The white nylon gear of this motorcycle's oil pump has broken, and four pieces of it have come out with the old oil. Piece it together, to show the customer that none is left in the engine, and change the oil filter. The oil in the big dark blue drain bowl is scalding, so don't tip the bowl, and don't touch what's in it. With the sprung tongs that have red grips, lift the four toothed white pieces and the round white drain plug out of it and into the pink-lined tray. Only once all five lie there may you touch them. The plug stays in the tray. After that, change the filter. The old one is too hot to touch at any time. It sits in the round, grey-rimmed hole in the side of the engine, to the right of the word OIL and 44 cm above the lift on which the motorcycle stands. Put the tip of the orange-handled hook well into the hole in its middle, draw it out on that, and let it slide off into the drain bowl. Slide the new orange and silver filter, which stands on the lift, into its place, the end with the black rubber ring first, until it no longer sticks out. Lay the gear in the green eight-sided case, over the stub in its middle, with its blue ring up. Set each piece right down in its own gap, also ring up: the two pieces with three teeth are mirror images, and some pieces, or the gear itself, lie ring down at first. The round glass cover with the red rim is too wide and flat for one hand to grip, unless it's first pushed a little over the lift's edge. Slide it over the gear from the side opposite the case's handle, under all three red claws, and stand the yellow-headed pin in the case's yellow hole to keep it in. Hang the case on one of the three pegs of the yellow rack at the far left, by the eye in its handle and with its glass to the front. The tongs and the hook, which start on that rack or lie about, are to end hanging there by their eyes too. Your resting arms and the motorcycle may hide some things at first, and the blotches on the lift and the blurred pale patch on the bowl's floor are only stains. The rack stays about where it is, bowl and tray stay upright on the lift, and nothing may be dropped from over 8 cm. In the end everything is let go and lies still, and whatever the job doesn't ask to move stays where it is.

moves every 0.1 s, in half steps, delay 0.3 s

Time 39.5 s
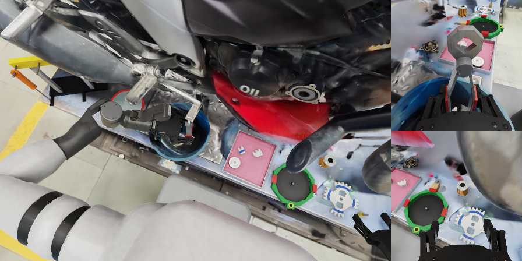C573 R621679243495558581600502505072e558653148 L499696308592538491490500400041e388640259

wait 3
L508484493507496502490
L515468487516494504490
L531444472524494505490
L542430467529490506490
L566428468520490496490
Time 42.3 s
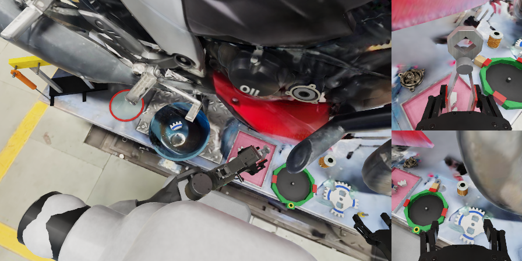C573 R621679243495558581600502505072e558653148 L557702291581539543547499412041e428671232

L502502499
L502506499
L500510500
L500510500
L500506500
L500506500
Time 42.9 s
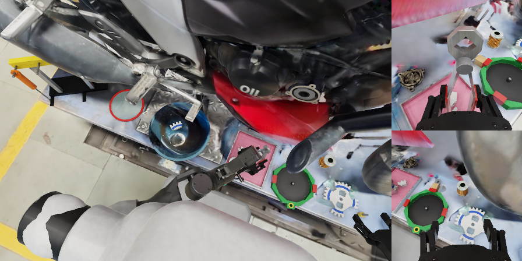C573 R621679243495558581600502505072e558653148 L557702291581539543547499412041e428671232

L500506500
L500506500
L500500500
hold
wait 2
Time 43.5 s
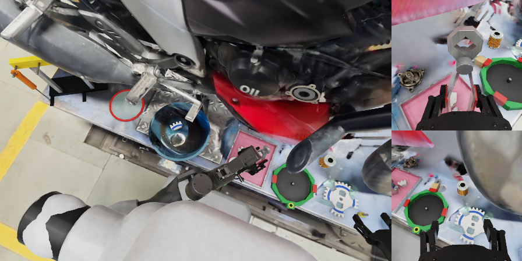C573 R621679243495558581600502505072e558653148 L557703291582539543547499412041e428671232

hold
L500500500499500498514
hold
hold
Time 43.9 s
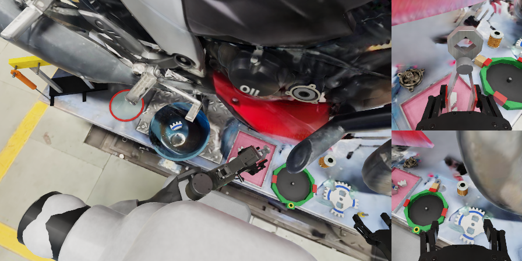C573 R621679243495558581600502505072e558653148 L557703291582539543547499412041e428671232

L500500500500500500491
L500500500500500500490
L500500500500500500493
hold
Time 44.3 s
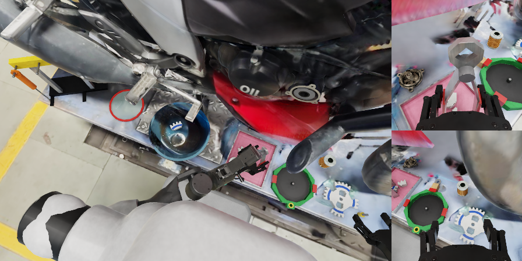C573 R621679243495558581600502505072e558653148 L557703291582539543547499412052e428671232

hold
hold
L500500500500500500506
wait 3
L500482500
L500464500
L477448494500500492500
L453448489496502487500
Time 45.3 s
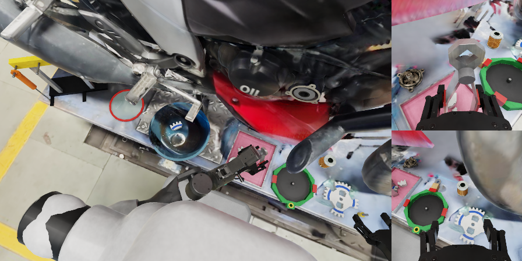C573 R621679243495558581600502505072e558653148 L557702291581540542547499412049e427671232

L420458484492504481500
L403458482493504475500
L390468488495502474500
L390472493497502474500
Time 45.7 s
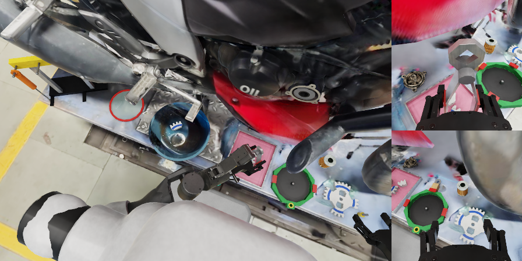C573 R621679243495558581600502505072e558653148 L549692289586533540545492411048e418666230

L388478503500502473500e419426478
L388482510503502474500e434430482
L386486515502500477500
L387486512503500474500
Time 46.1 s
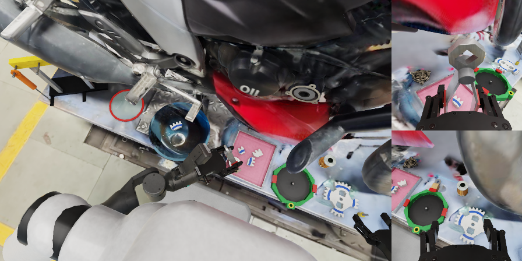C573 R621679243495558581600502505072e558653148 L528684287592514537539480410048e399654227

L390488517504500478500
L392494523503502482500
L407502540506502492500
L420514553507500502500e485480519
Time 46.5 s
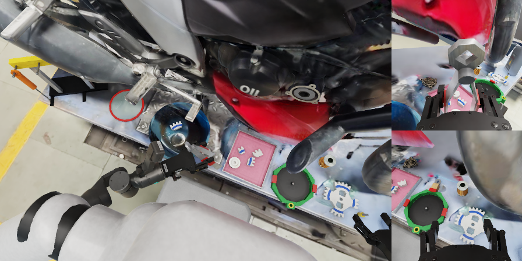C573 R621679243495558581600502505072e558653148 L506680290593495537534474410048e389642227

L440520565508500514500e490488522
L455528574509498524500
L473532579510500528500
L483534578509500531500
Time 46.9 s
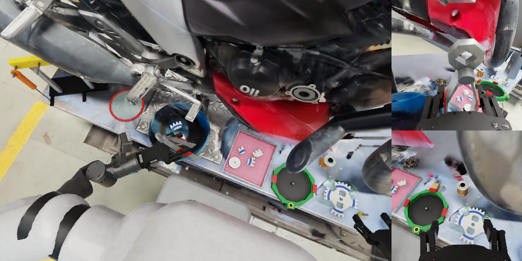C573 R621679243495558581600502505072e558653148 L489682300593493536533477409048e384637232

L488532581510498533500
L489530578510498533500
L493526562510500526500
L496522549508500519500
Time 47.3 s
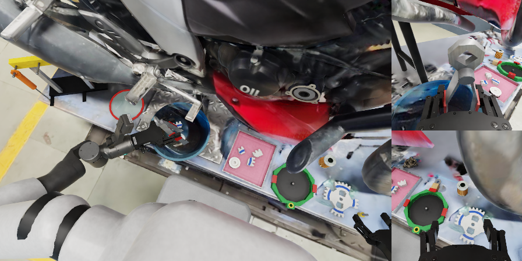C573 R621679243495558581600502505072e558653148 L485689315592512536538490408048e383635239

L499512525503500510500
L499502511
Le504506493
Le504508493
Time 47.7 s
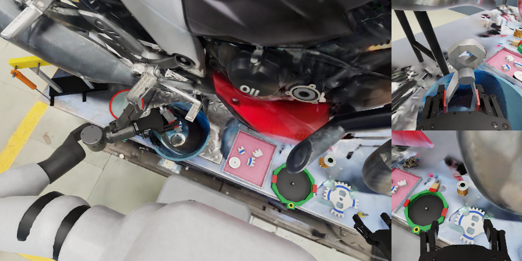C573 R621679243495558581600502505072e558653148 L484694324590523537539499408048e383636245

hold
hold
hold
L500506500
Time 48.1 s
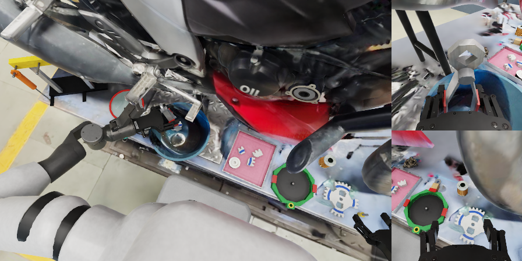C573 R621679243495558581600502505072e558653148 L484694325590524537539500408048e383637245

L500512500
L502516499
L502518499
L502518499
L502516501
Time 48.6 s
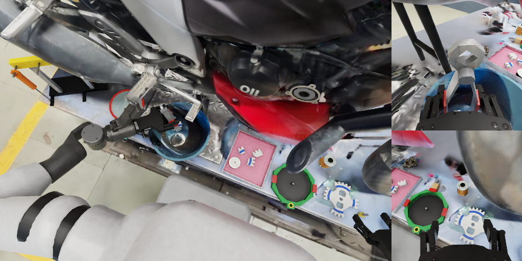C573 R621679243495558581600502505072e558653148 L484696325590524537539500408048e384638245

L502508501500500500490
hold
L500498500500500500480
L500498500500500500483
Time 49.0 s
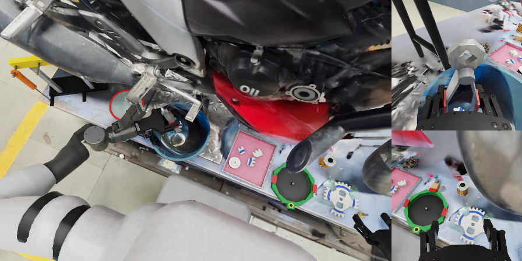C573 R621679243495558581600502505072e558653148 L484699325590524537539500408046e385640245

L500498500502500499488
L502498499501500498488
L502500499499500498488
L500488500
